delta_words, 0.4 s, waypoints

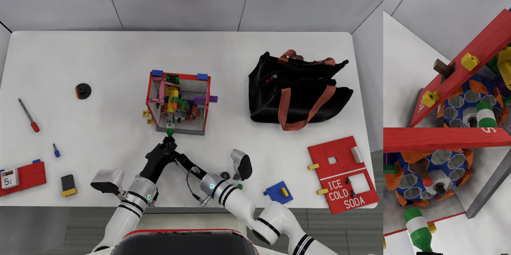R -57 810 127, -70 45 55, 27 88 -38, 23. L -65 750 158, 37 37 85, 76 -65 -4, 10. Camera 866, 0 97 25, 100 0 0

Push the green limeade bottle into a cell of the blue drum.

R right 1 tipaway 1 open 1 L right 13 away 12 cw 1 tipright 1 close 10
